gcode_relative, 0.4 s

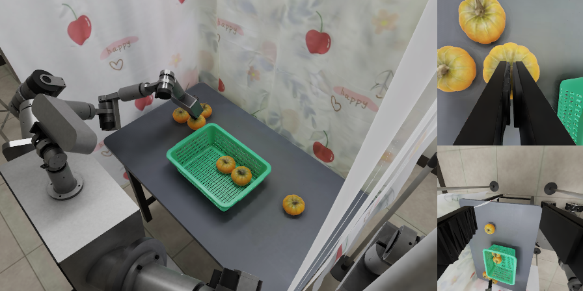R 283 -519 398, 28 0 -96, -96 -4 -28, 72. L 535 308 103, 38 2 -92, 6 -100 1, 3. Camera -75 -477 1065, 45 47 -76, 72 -69 0

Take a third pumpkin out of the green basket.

T1 G91 G1 X0.0 Y0.0 Z0.0 A0.0 B0.0 C0.0 S71.8
T2 G91 G1 X-2.2 Y4.6 Z-14.5 A0.3 B0.5 C0.8 S0.0
